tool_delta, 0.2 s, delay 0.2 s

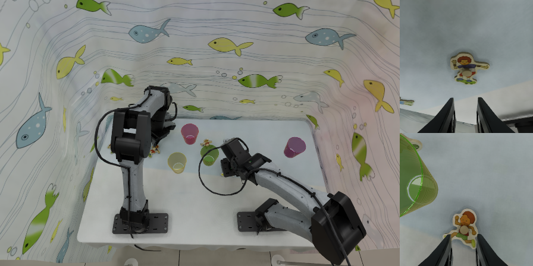R 134 817 322, -11 90 42, 97 0 24, 26. L -189 829 425, -26 91 -32, 78 0 -63, 25. Camera 891, 1 87 50, 100 -2 0

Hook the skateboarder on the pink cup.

R501500500500500500499 L517502540499500500501
